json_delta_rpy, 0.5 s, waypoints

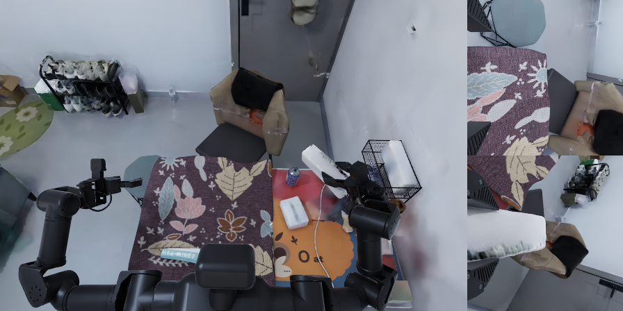R 511 -408 339, 74 39 -55, 56 -81 17, 66. L 488 430 260, 61 -26 -75, -16 -96 21, 108. Camera -80 -40 1321, 55 3 -83, 3 -100 -1

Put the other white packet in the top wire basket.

{"right": {"position": {"x": 22.5, "y": -79.3, "z": 30.0}, "rotation": {"roll": 2.0, "pitch": 0.9, "yaw": -8.8}, "grip": 0.40}, "left": {"position": {"x": 3.3, "y": 22.1, "z": 2.0}, "rotation": {"roll": -0.3, "pitch": 2.1, "yaw": 4.5}}}
